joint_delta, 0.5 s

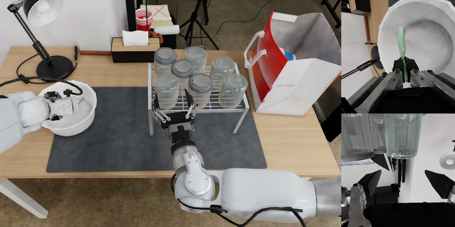R joints 26 56 -77 112 -101 -18 -69, 644 -35 280, 99 14 7, -14 99 0, 87. L joints 117 64 -41 -77 -69 7 7, 733 336 117, 67 3 -74, -73 -11 -67, 6. Camera 153 14 857, 58 -6 -81, -5 -100 4

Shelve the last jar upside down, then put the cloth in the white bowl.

R500500500500500500500501 L553517498540507499481494
